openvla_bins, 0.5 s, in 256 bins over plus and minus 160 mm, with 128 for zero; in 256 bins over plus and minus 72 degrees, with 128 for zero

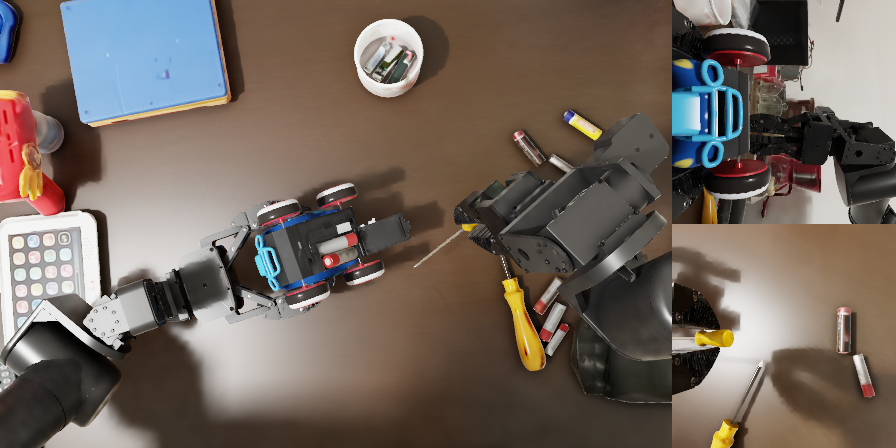R 158 -1 761, -18 2 98, 63 77 10, 15. L -19 24 750, 94 -33 -4, 33 94 -4, 76. Camera 857, -8 -2 -100

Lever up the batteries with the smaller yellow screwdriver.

128 128 179 112 130 133 0 128 128 128 128 128 128 84
